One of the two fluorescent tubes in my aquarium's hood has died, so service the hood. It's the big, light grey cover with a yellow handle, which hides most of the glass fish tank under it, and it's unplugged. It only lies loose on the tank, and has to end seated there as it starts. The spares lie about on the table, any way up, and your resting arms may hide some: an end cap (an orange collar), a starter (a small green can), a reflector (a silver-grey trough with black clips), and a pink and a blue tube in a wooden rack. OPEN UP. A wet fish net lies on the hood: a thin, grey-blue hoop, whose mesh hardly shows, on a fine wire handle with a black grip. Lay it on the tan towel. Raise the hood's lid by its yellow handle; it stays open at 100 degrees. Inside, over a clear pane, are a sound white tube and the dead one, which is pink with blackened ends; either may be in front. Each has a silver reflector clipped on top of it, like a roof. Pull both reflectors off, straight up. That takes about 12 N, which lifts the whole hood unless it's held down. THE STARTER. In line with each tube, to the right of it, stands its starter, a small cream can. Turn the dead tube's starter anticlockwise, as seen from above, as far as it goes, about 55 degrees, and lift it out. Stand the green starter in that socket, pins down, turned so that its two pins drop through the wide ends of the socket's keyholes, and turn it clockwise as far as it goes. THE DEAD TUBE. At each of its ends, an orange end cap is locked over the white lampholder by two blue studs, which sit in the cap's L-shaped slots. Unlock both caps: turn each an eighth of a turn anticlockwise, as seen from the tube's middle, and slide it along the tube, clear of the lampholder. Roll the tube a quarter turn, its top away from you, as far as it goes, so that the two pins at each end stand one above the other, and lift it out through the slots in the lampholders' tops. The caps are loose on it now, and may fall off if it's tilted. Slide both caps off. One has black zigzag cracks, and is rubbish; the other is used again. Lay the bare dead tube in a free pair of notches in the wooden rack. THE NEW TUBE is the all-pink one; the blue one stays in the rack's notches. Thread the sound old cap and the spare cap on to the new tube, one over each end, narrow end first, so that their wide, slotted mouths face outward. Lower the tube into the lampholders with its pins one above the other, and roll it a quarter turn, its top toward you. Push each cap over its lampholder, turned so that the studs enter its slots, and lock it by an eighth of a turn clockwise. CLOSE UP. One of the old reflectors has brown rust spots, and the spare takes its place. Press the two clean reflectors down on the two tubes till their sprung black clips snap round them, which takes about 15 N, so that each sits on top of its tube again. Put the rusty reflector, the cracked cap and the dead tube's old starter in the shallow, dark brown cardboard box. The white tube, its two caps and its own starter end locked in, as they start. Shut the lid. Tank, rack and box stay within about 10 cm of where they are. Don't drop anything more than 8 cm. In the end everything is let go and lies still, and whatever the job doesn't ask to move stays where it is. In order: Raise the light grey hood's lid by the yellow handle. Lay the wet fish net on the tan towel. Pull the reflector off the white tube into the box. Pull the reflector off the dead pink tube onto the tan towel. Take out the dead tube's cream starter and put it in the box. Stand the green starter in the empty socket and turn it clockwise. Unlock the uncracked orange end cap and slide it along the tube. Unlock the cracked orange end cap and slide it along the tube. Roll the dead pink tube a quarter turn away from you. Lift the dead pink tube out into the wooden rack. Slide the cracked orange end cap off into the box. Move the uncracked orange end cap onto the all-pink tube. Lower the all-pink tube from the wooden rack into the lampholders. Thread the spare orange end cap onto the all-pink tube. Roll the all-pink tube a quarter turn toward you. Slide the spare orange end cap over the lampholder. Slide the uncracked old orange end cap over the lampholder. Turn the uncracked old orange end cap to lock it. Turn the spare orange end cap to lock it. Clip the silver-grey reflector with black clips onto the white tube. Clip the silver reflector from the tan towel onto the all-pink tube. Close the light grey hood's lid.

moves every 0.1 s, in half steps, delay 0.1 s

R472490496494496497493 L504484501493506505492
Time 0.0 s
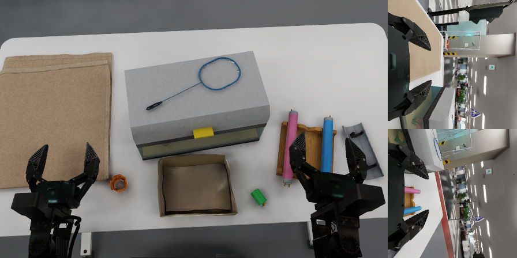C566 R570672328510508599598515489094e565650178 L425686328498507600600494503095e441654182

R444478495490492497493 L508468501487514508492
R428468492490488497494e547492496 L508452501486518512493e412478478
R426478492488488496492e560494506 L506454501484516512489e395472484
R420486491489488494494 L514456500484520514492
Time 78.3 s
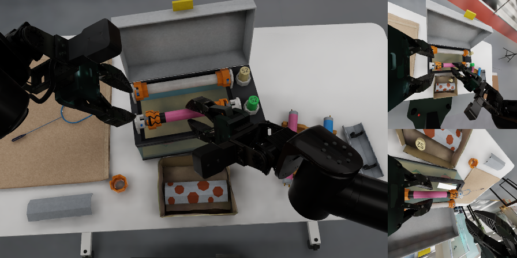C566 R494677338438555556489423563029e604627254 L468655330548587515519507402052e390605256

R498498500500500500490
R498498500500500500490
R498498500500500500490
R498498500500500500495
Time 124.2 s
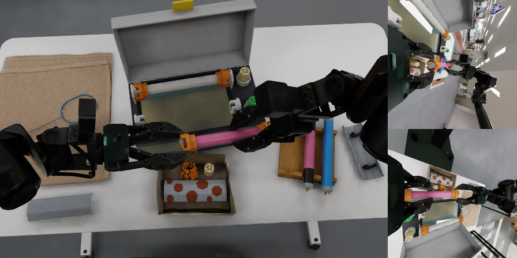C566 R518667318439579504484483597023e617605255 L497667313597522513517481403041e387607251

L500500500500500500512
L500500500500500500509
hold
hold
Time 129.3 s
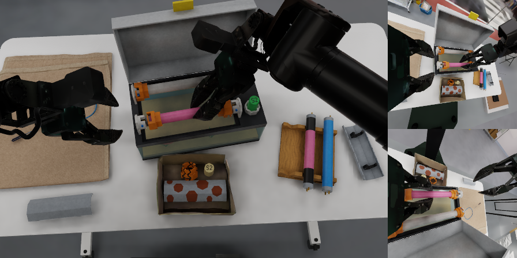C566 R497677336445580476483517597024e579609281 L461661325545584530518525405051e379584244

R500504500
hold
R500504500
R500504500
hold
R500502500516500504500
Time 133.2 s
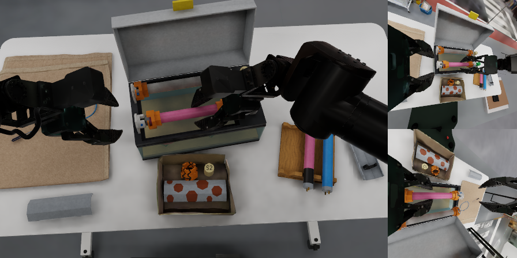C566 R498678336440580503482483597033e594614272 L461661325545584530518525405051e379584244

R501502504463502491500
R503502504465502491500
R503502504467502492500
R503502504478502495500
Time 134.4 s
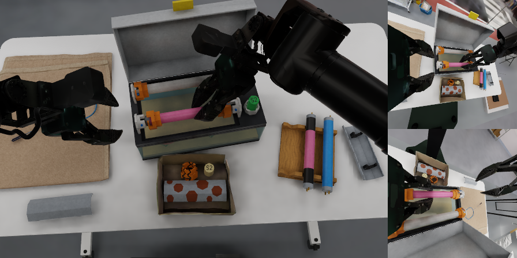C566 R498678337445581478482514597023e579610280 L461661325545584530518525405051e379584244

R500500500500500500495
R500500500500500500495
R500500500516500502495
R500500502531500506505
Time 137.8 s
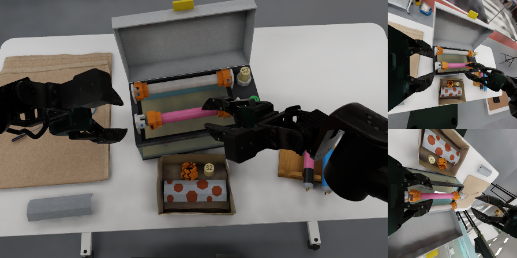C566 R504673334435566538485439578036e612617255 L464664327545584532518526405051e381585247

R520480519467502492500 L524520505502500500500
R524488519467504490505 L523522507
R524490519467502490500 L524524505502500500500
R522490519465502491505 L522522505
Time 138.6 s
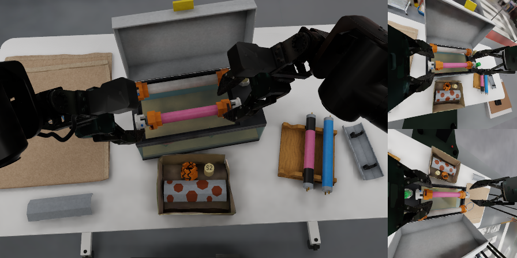C566 R514670339446584499480489597045e600609271 L470670330544583534518529406051e385587253

R522498515473504492500
R517498510478502495500
R509498507488500496500
R507498505488500496506
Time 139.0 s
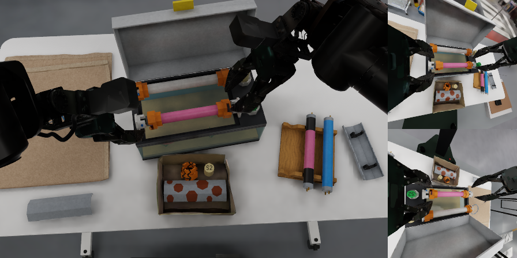C566 R517670341450586487482504598045e592606277 L470670330544583534518529406051e385587253

R510500503484500496506
R511500508482500496505
R511498508480500495500
R507498507488502496500
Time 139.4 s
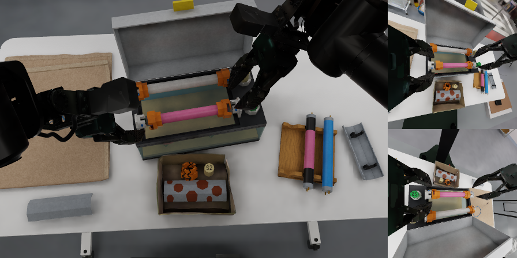C566 R519669342453585476482517597051e587604280 L471670329544583534518528406051e385587253

R503500504
hold
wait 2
R497510496510500501500 L511518508504502501500
R495516493518500502500 L518534513
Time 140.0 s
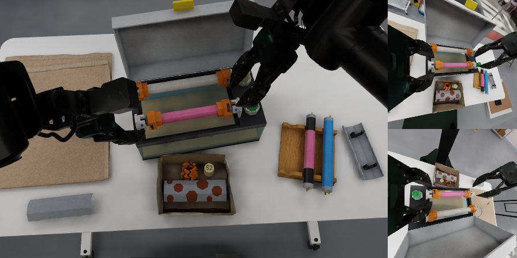C566 R520670343453585478483515597051e586604280 L471671331544582535518530406051e385588254

R493516489516498504500 L521538507
R489518488516498504500 L515528508
R489520490518500504500 L513520508
R489520488516500502500 L509516507
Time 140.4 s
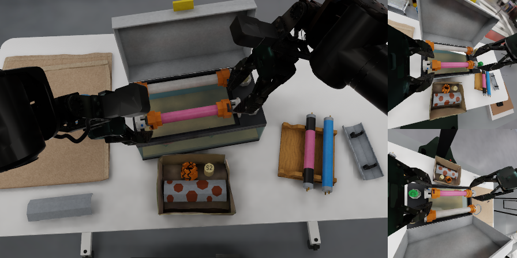C566 R518674341451586489483503598051e593607276 L474677332544583535518530406051e388590257

R491516491508498501500 L506508503
R491512495 L502504502
R492512499502500500500
R490514499504500501500 L502502502
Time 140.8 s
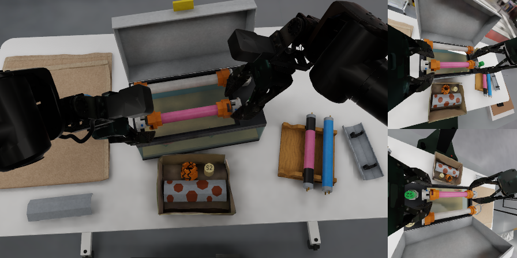C566 R517676341450586493483499598051e595609274 L475679333544583535518530406051e389591258

R493510495
R497508496 L502500500502500502494
R496506499 L502498500502500502494
R498504500500500500494 L502498498500500500488
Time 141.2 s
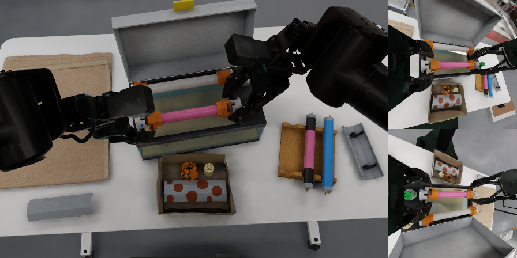C566 R516678340450586493483498598051e595610274 L475679333544583535518530406047e389591259

R498502500500500500494 L500498500500500500488
R498502500502500500488 L500498500500500500488
R498502500502500500488 L500498502502500500488
R498500498500500500488 L500498502502500500494
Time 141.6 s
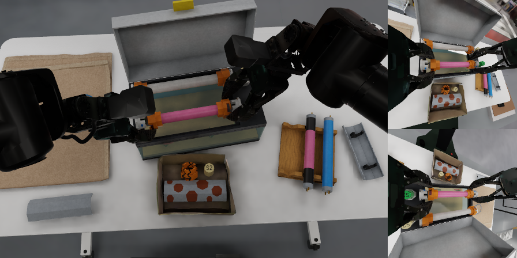C566 R516678340450586494483497598040e595610274 L475679333544583535517530406041e389591259

R500500500500500500488 L500500500500500500494
R500500500500500500494 L498500500500500500494
R500500500500500500494 L498500500500500500504
R500500500500500500494
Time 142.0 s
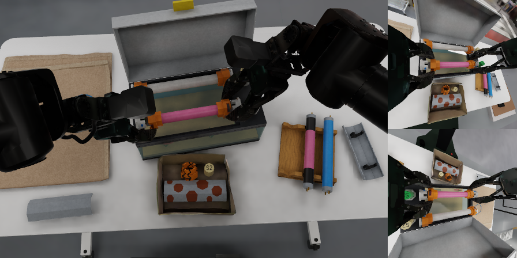C566 R516678340450586494483497598040e595610273 L475679333544583535517531406041e389591259

R500500500500500500504
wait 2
R500500500508500503500 L500500500484500498500
R500500500518500504500 L500500498469500494500
R500500500522500505500 L501498504478500495500
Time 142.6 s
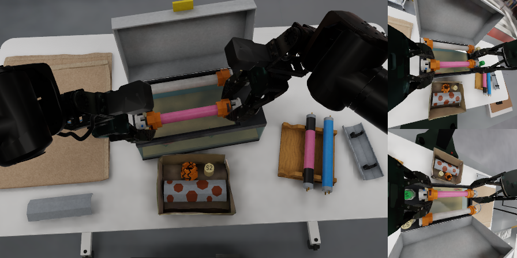C566 R516678340449586499483491598040e597611272 L475679332546585525518519403041e390591260

R500500498522498503500 L503498506
R500500498512498502500 L504500503
hold
hold
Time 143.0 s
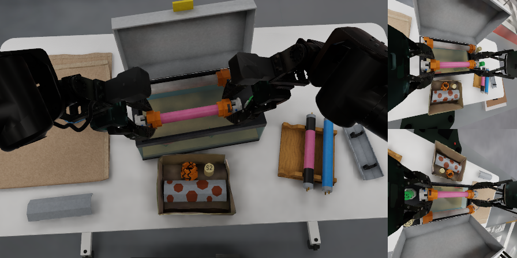C566 R516678340448585507483482597040e601612268 L475679332546586523518517403041e391590261

hold
R498500498498500500500 L498498498
R500498498 L494498497
R504498501 L490498497
R510498501 L486498496
R514498502 L486500496
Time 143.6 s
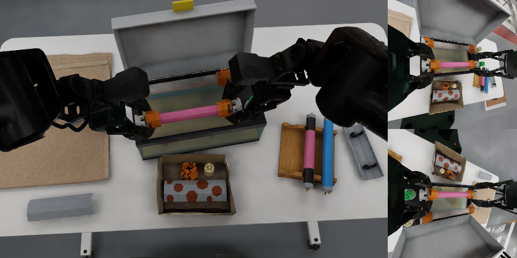C566 R516678340448585506482482597040e601612268 L474678332546586523518516403041e391590261

R514498504 L486500498
R516500504 L484500496
R520502505 L482500496
R520502505 L486500496
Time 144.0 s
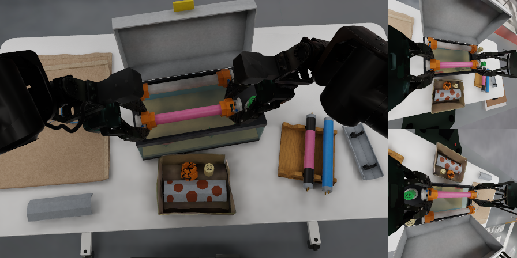C566 R519678341448585506482482597040e602611268 L471678331546586523518517403041e389590259

R508500501 L492500499
R504500501
hold
hold
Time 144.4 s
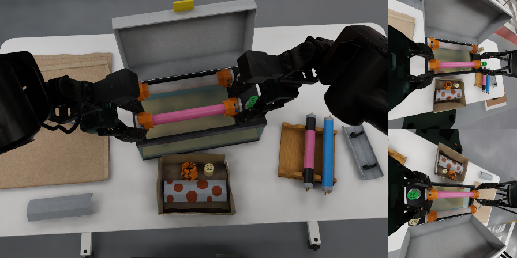C566 R520678341448585506482482597040e603611267 L470678331546586523518517403041e390590259

R504498501 L498498498486500498500
R506498501 L498498498471500494500
R506498503514500504500 L500498500465498493500
R505498505527500506500 L500498500465498493500
R506500501534502505500 L500500500465500493500
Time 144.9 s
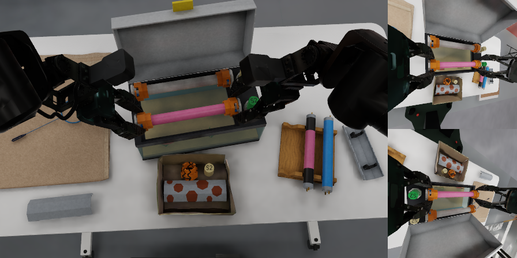C566 R519677341445583513483473595040e606612264 L470678331550586503518493402041e394589264

R506500501536502505500 L500500500465500493500
R504502501535500507500 L500502502480498497500
R504504499533500506500 L500504502494498501500
R504504497518500502517 L500502500498500502516
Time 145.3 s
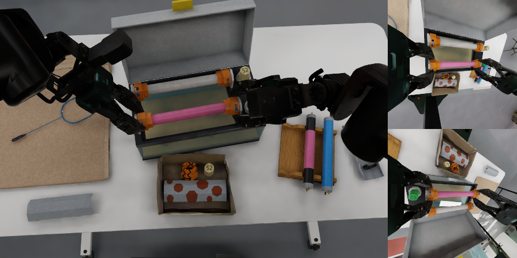C566 R520677342441573534485449584040e613613257 L470678331553584490518478404041e399590269

R504502497504500499517 L498502500500500500516
R502500500500500500514 L498502500500500500513
R498500500500500500506 L498502500500500500506
hold
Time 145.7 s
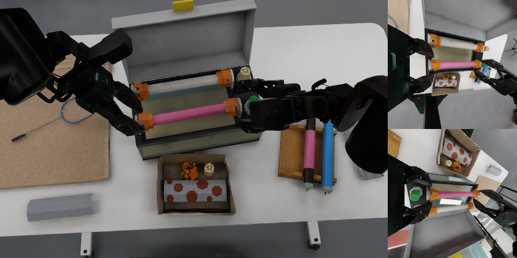C566 R520678342442573536485447584056e614613255 L470678331553584490518478404055e399590269

hold
hold
hold
R499496496486500498500 L500498500514498504500
R501494492472500496500 L502494500527498506500
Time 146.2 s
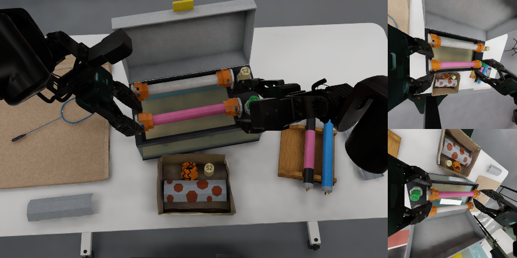C566 R520678340442575532484451586056e613613256 L470679331551586494519482403056e398589267

R506486503469500494500 L501486494531500506500
R509484507467502494500 L497484496533500506500
R505488511467502494500 L497488496534500505500e461508456
R502492512469502494500 L499494494534502505500e465514459
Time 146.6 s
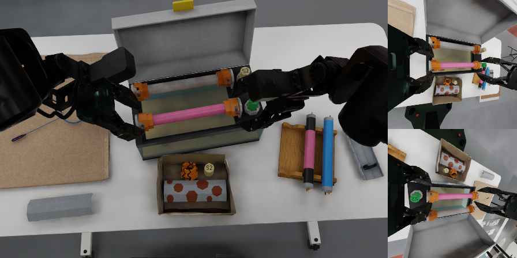C566 R521676340446583512483475595056e607611264 L469676332547587516519507402056e391589261

R501496510467502494500 L501500492531502506500
R503498508467500494500 L503500490531500506500
R501502508467500494500 L505504493531500506500
R499508508467502494500 L505512493529502506500
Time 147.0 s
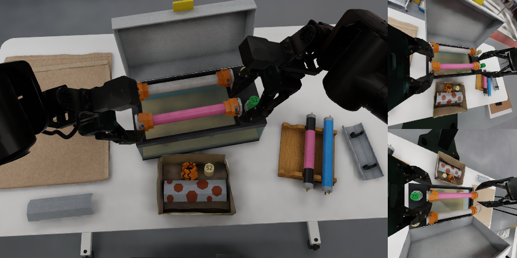C566 R521676340450586490481500598056e596609273 L470676332543582537519532407056e386591254

R495510505469502494500 L507514495527502506500
R497510504471502494500 L507514495527500506500
R499506504482502496500 L505510493518500502500
R501502504492502497500 L503508490
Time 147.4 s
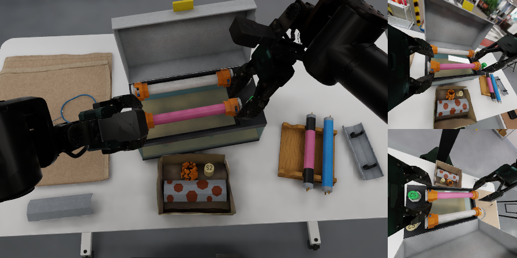C566 R520678340453584474482520596056e585608279 L471678332541576551517549415056e384593252

R502500500496500499495 L500500498502500500495
R500500500498500500495 L502498500502500500495
R502500500500500500490 L500500498500500500490
R502500500500500500490 L500500498500500500490
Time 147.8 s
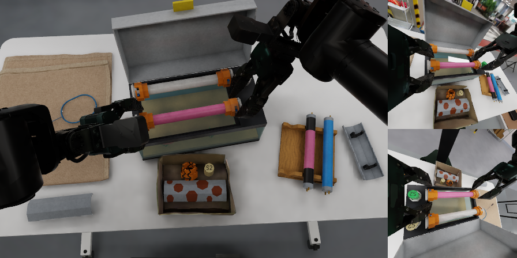C566 R520678340454584473483522596051e583607280 L471678332541575552517550415051e384594251

R500500500500500500490 L500500498500500500490
R500500500500500500490 L500500500500500500490
R500500500500500500490 L498500500500500500490
R500500500500500500490 L498500500500500500495
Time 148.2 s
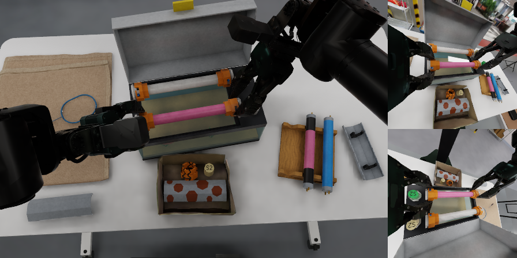C566 R520678340454584473483521596041e583607280 L471678332541575552517550415044e384594251

R500500500500500500490 L498500500500500500495
R500500500500500500495 L500500500500500500495
R500502500500500500495 L500500500500500500505
R500502500516500502495 L500500500486500498500
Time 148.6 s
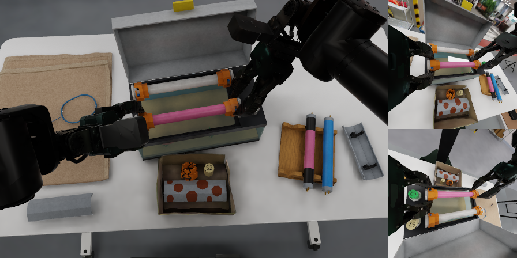C566 R520678340454584473483521596041e586608279 L471678332541575552517550415044e384594252

R502500502531500506505 L500500500471500494500
R500500498537500507500 L500500502465500493500
R500500498537500507500 L502500502467500494500
R500500498537498507500 L502500502467500494500e521504525
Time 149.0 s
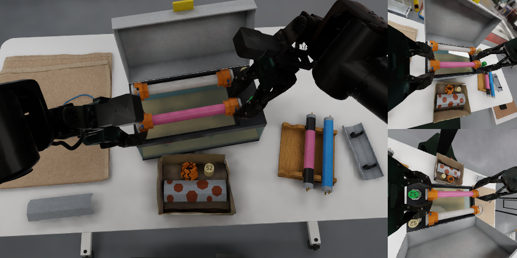C566 R520678341449586494483496598041e597610272 L470678331544583534518528406044e386592255

R500500498537498507500 L502500500465500493500e523506527
R500500500537500507500e547524448 L504500501465498493500
R500500498537500507500e543524447 L502500502467498494500
R500502498522500505500 L502500502480500497500
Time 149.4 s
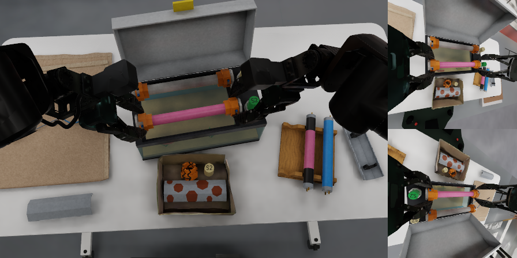C566 R520678341445582517483469594042e606613264 L470678331549587512519503402044e390592260

R502502498506500501500
hold
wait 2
L502500500486500496500
L502500498474500495500
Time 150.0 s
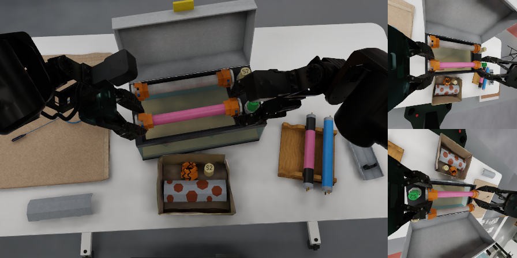C566 R520678341444581519484467593042e608614261 L471678331549587506519496402044e394592263

L502500502471500494500
L502500502471500494500
L502500502471500494500
L502500502471500494500
